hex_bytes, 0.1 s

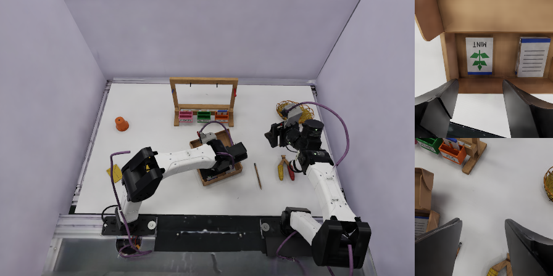R 267 776 476, -39 43 81, 90 0 44, 56. L 24 895 360, -17 89 42, 93 1 37, 61. Camera 974, 1 87 50, 100 -1 0

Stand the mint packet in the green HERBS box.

8008008008008008006098047FC84B80080080053F
